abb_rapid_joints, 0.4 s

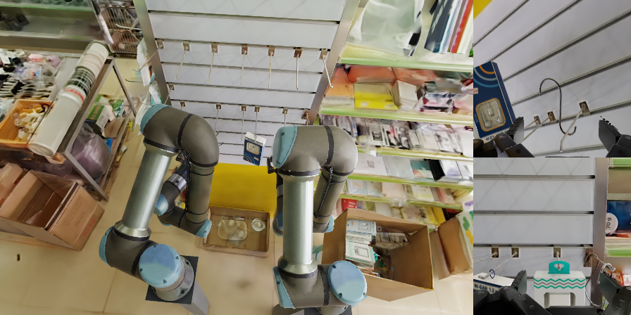R joints 97 -41 144 -282 -97 -179, 483 -114 1318, 100 0 -2, 0 -100 0, 87. L joints 72 -34 147 -285 -96 23, 485 226 1260, 90 -40 -15, 43 83 36, 87. Camera -165 45 2235, 55 3 -84, 8 -100 1
T_ROB_R: MoveAbsJ [96.9,-41.4,143.9,-282.0,-96.6,-179.3], vmax, fine, tool0;
T_ROB_R: g_MoveTo 87.3;
T_ROB_L: MoveAbsJ [71.6,-33.6,146.7,-285.1,-96.1,22.9], vmax, fine, tool0;
T_ROB_L: g_MoveTo 87.1;

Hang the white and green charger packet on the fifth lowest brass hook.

Stop;
